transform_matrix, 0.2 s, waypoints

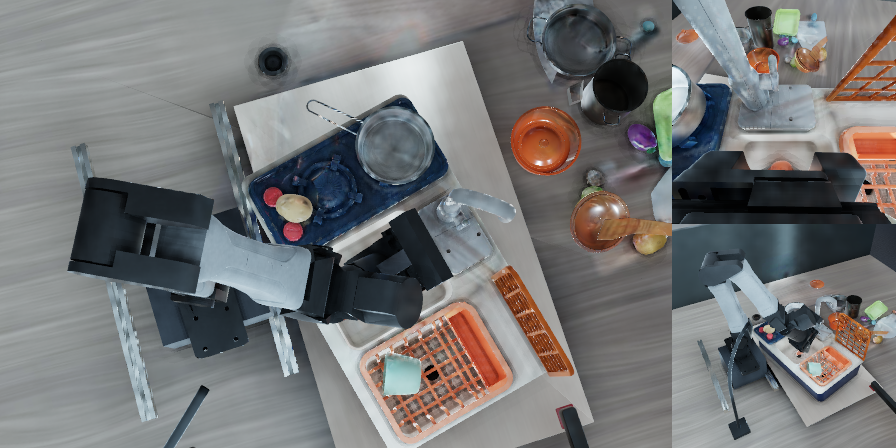R 236 -69 67, 65 13 -75, 19 -98 0, 28. Camera 126 -181 1525, 4 13 -99, 95 -30 0
matrix: 0.736 0.193 0.649 0.236 0.142 -0.981 0.132 -0.069 0.662 -0.005 -0.750 0.067; gripper: 0.028

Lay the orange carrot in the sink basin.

matrix: 0.737 0.193 0.648 0.236 0.141 -0.981 0.132 -0.069 0.661 -0.006 -0.750 0.066; gripper: 0.025
